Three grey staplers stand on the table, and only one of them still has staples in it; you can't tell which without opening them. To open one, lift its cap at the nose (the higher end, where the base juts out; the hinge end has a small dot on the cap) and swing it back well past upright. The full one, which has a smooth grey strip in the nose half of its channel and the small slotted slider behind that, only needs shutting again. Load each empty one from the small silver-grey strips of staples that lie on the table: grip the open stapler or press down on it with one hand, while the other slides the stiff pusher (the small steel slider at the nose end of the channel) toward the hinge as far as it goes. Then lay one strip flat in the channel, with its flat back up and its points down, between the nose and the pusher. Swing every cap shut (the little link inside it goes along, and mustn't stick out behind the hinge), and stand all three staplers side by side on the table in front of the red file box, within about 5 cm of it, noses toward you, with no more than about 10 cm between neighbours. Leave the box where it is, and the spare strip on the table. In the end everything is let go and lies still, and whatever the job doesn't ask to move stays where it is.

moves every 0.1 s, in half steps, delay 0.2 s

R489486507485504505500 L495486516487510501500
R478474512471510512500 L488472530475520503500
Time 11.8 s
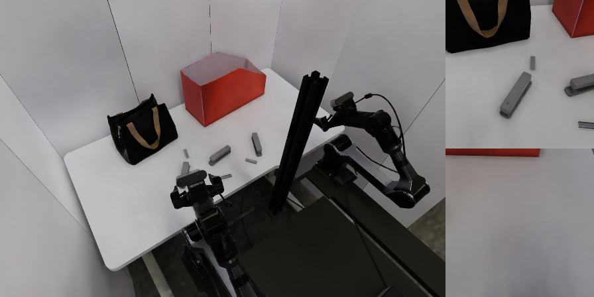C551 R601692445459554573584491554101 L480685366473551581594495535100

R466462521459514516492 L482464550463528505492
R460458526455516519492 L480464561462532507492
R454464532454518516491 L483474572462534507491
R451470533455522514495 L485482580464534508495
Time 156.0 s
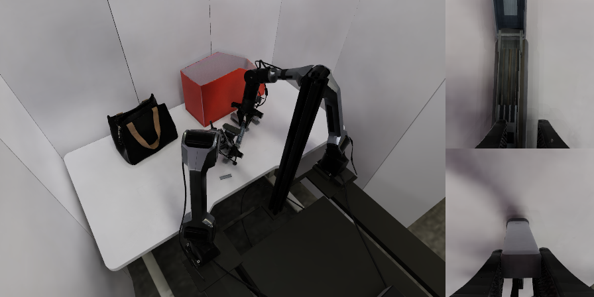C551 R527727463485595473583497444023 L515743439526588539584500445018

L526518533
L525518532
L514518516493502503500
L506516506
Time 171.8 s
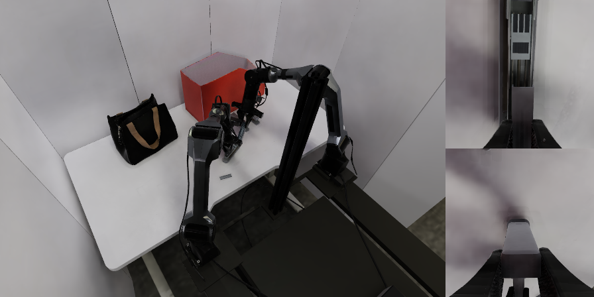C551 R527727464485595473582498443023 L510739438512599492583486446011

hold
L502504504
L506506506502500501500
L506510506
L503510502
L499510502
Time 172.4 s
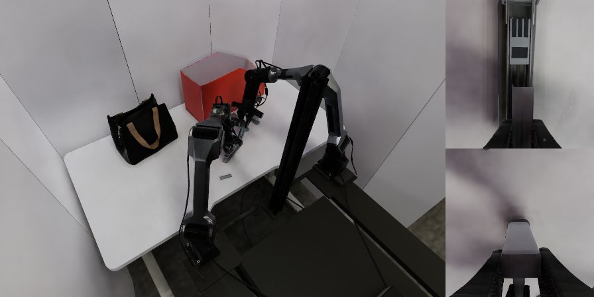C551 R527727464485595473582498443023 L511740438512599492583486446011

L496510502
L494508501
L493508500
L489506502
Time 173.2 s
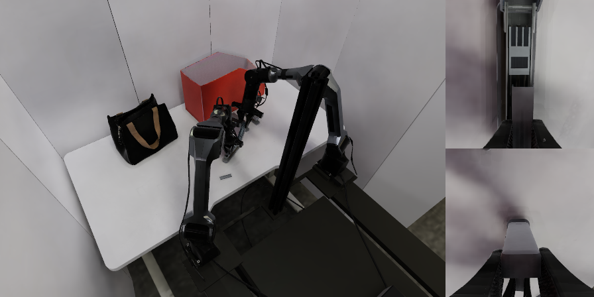C551 R527727464485595473582498443023 L511742439512599493583486445011

L492504502
L492504502
L492504502
L492504502
L493504500
L494504501
L496504500
L496502500
L497502498
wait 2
L498500499500500500508
L498500499500500500508
L498492499500502500507
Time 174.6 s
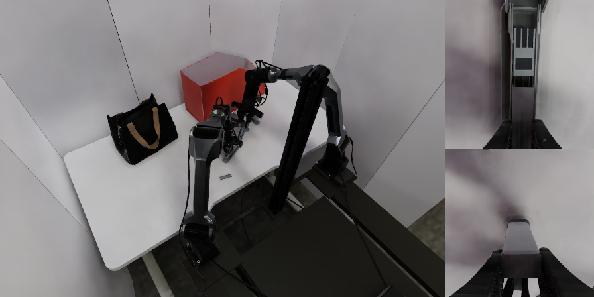C551 R527727464485595473582498443023 L511742439512599493583486446012

L499480497
L496470491510502504506
L494460487519500507505
L492454483528500508507
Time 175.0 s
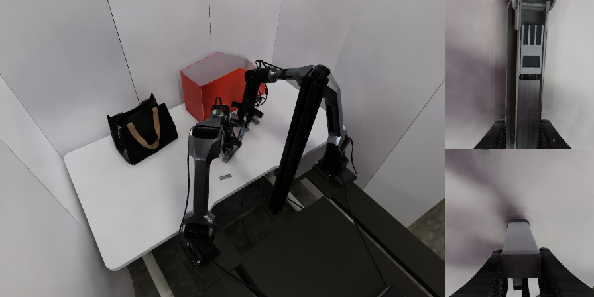C551 R527727464485595473582498443023 L510743439512599493583486446021

L495450485532500509505
L500462493523500505500
L506472499513500501500
L508482503507500500500
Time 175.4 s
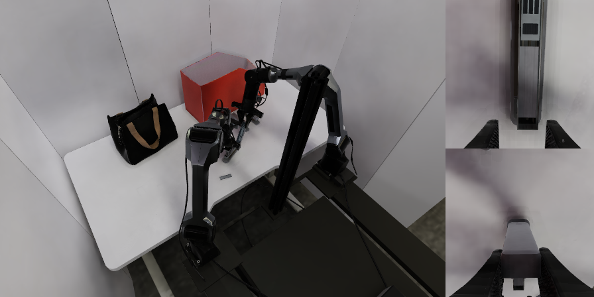C551 R527727464485595473582498443023 L507738436507600503583496444029

L509484501
L508484503
L510484504
L508486503
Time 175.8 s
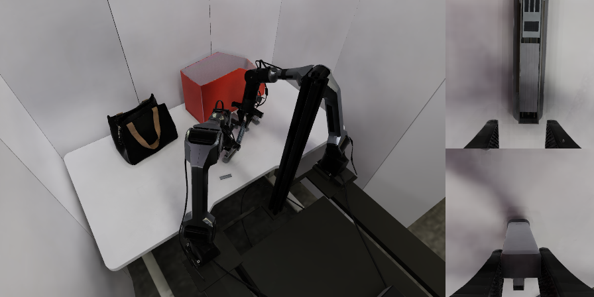C551 R527727464485595473582498443023 L507737435506600507583499444029

L506492502
L502494501
hold
hold
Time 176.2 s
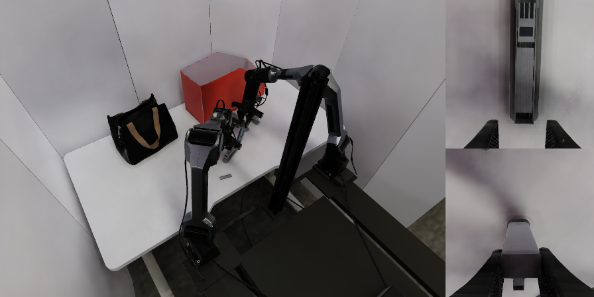C551 R527727464485595473582498443023 L508735435506599509583500444029

hold
hold
R499500497498500499514 L484498476504500498500
R499500497498500499510 L470496450505498496500
R498498499500500500505 L468496454505498496500
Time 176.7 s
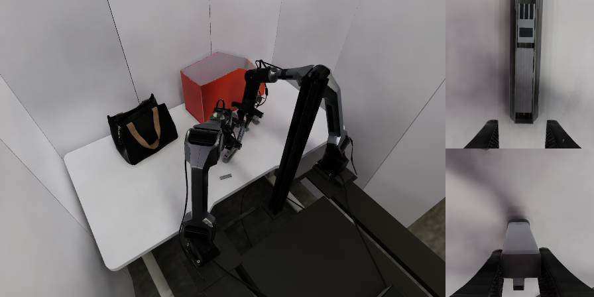C551 R527727464485595473582498443023 L508735436506599509583500444029

R507504519 L464496449506498494507
R516516534 L461496442507498493507
R522528547502498504500 L457496430507498493500
R520526543 L467498448506500494500
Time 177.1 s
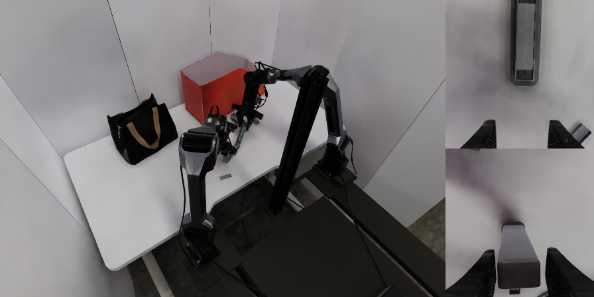C551 R528729463486595472583495444033 L503734428507599512583501445032

R514520537 L467496448506500494500
R510514530 L463496443509498494500
R510514530 L457494430507498493500
R508510524 L468498446506498494500
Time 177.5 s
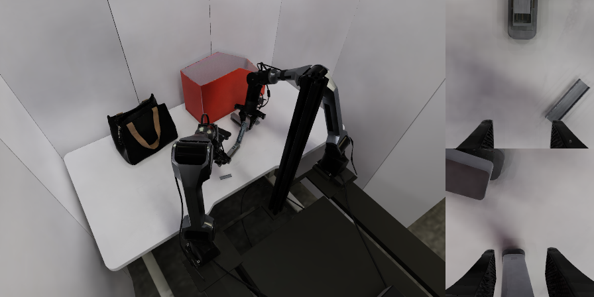C551 R531734468486595472583496445033 L498732418510598516584500445035

R503504518 L483500470
R499498513 L495502492
R498496511
R498494511
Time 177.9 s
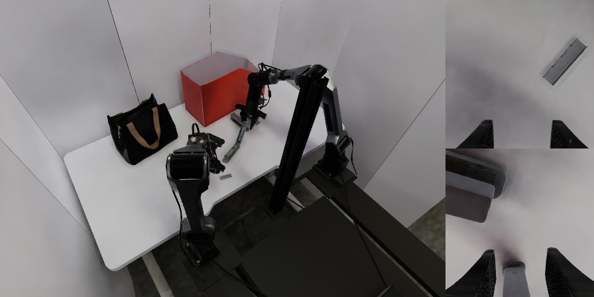C551 R533736470486595472584496445033 L492731409512597519584500445035

R498494511501500503477
R498494511501500503477
R493484503504500500479 L499504497
R488472492506500499490 L499504497
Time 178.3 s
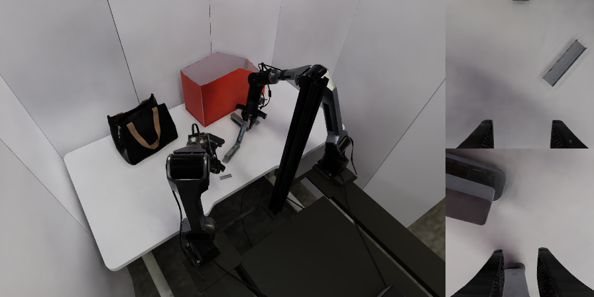C551 R533736470486595472584496445022 L492731409513597520584500445035

R482460479508500495500
R479448470510500495500
R471442453513500494500
R467440441516500494500
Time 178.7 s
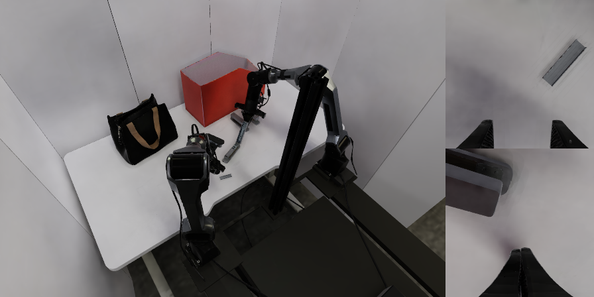C551 R531734470487596474583497445000 L492731409513597520584500446035

R471452448513500494500
R470462443513500494500
R464472437513500491500
R464476437514502490500
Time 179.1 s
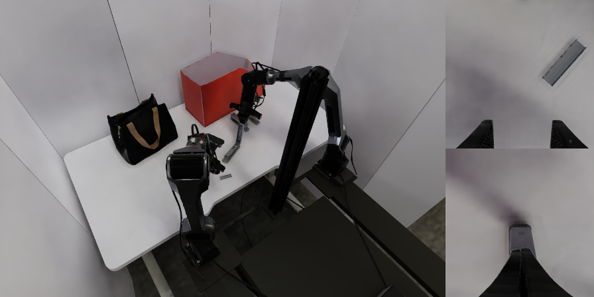C551 R526727462489598482584499445000 L492731409513597520584500446035

R461488430515500491500
R461506430515502488500
R465516435515502488500
R465534440513502487500
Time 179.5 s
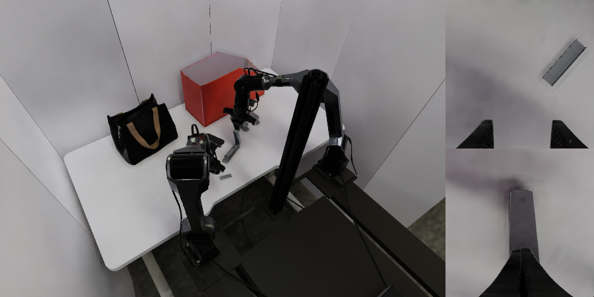C551 R519724452494599489584499445000 L492731409513597520584500446035

R469542447513502487500
R473542457512502489500
R482528472509500494500
R486524481
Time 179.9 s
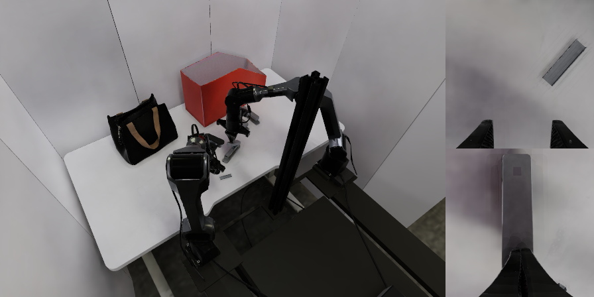C551 R514730442501600496584497445000 L492731409513597520584500446035

R487524487
R486526489
R489526488
R493524489
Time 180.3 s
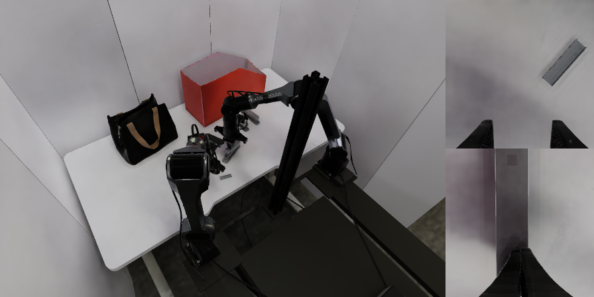C551 R513734439504600498584496445000 L492731409513597520584500446035

R496518491
R498518492
R500518493
R503520492
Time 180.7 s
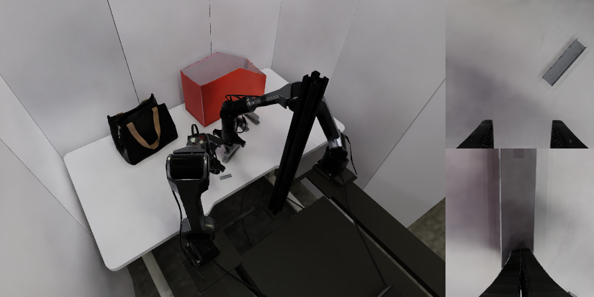C551 R511738438502600498584497445000 L492731409513597520584500446035

R503520492
R503514495
R503512495
R502512494
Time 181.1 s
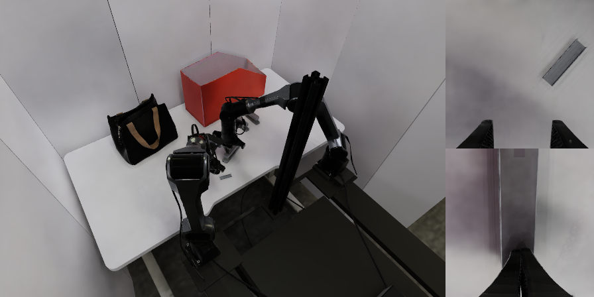C551 R511740438502600498583497445000 L492731409513597520584500446035

R503512495
R503512495
R503512495
R503512495
R503512495
R503512495
R503504495499500497516
R503498495499500497516
R502492501507502493532
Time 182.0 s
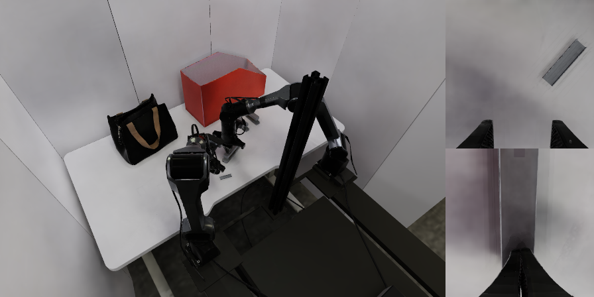C551 R511740438502600499583497445002 L492731409513597520584500446035

R501484510514506490521
R499486509515506488529
R503486507514504490519
R504506505507502493510
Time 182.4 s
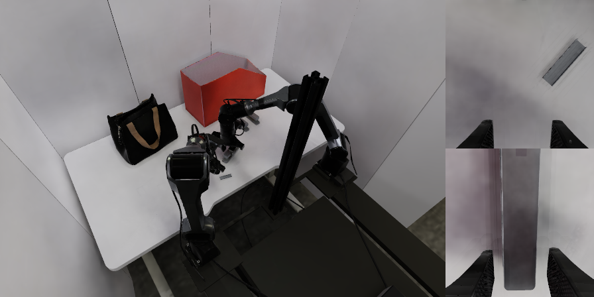C551 R510740438504600502583498444035 L492731409513597520584500446035

R503522502505502496500
R503524502
R501524503
R502520501
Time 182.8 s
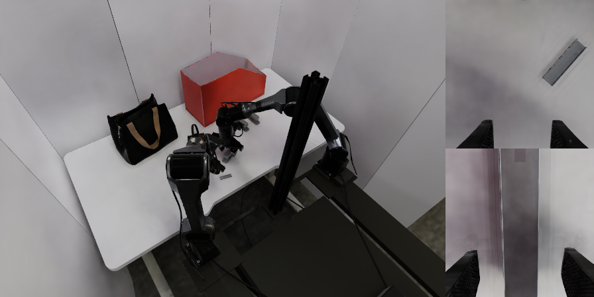C551 R510742438509599507582497443055 L492731409513597520584500446035

R500516500
R502514501
R502512501
R502512501
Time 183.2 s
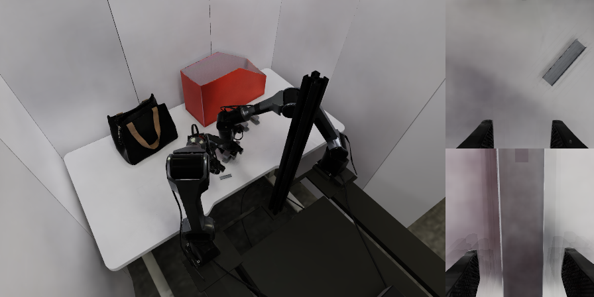C551 R510747438508599507582497443055 L492731409513597520584500446035

R501508503
R501504503
R501502503
R502500501501500498486
